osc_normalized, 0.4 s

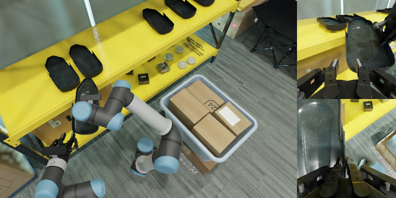R 238 -191 590, 19 -39 -90, -90 -44 0, 7. L 304 -20 606, 39 -83 -39, -90 -43 2, 35. Camera -183 142 1503, 19 -48 -86, -93 -38 0

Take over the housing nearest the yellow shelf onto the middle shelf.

[0.000, 0.000, 0.000, 0.000, 0.000, 0.000, 1.00, 0.130, -0.237, -0.100, 0.014, 0.078, -0.015, 0.17]
